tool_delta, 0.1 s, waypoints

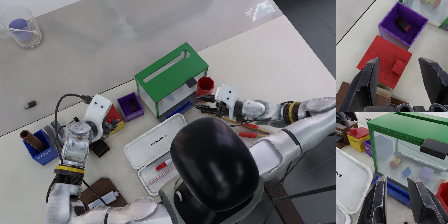R 90 858 385, -89 33 32, 33 -2 94, 21. L -165 872 344, 32 74 59, 88 -1 -47, 43. Camera 968, 0 92 38, 100 0 0

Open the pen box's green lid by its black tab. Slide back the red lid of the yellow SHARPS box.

R506517495493508504499 L499499500501500500501
